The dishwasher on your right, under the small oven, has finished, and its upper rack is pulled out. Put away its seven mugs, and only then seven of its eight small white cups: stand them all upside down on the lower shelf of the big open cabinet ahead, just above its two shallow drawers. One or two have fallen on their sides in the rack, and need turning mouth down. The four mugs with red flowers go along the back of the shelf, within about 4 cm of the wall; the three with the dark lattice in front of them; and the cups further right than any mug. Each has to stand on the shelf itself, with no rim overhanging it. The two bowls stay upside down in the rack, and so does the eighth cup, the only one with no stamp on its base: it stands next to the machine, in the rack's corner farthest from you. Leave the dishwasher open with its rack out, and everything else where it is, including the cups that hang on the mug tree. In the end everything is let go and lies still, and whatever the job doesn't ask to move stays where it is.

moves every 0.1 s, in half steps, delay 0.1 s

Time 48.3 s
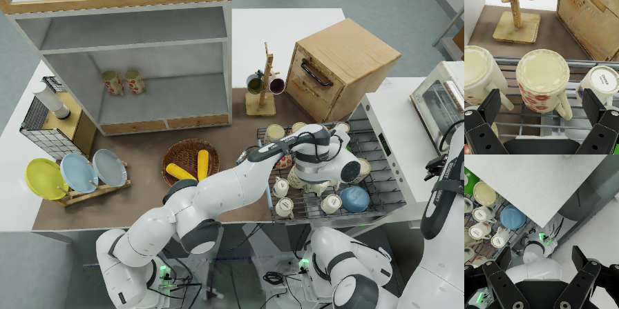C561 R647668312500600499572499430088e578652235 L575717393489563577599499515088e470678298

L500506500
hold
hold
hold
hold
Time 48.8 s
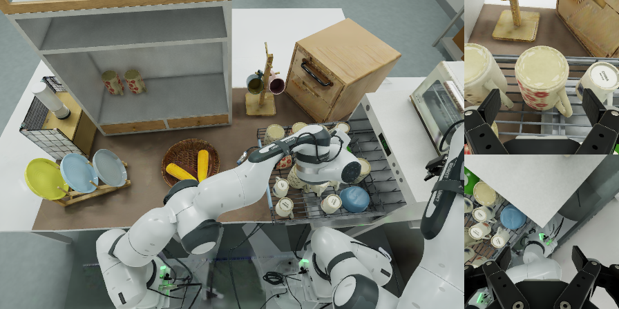C561 R647668312500600499572499430088e578652235 L575718393489564576599500515088e470679298

hold
hold
hold
hold
hold
hold
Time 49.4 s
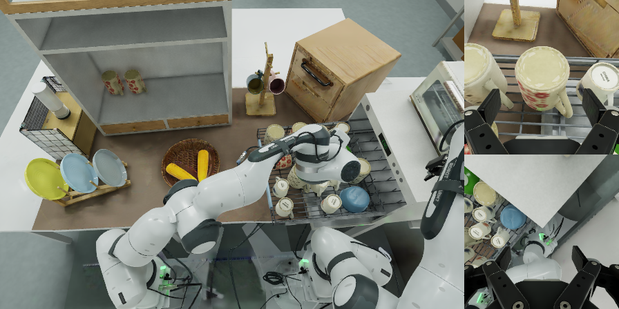C561 R647668312500600499572499430088e578652235 L575718393489564576599500515088e470679298

hold
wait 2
L496506507
L494510517
L493518525
L492526531
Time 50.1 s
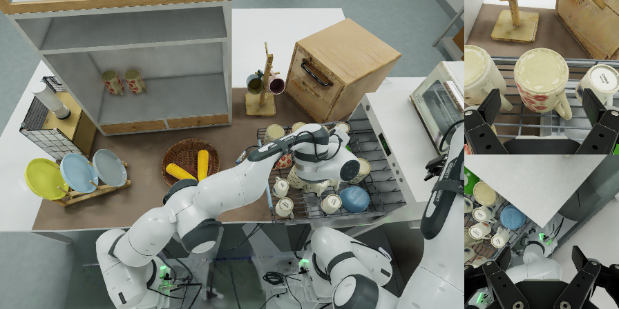C561 R647668312500600499572499430088e578652235 L575718394489564576599499514088e470679299

L495532536
L497536536
L499538537
L499538535
L502536533
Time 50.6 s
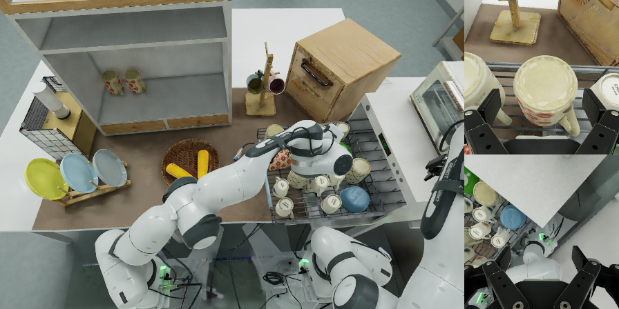C561 R647668312500600499572499430088e578652235 L573722401489564576599499515088e470680302

L504532532
L505528530
L505524528
L506522524
L507518520
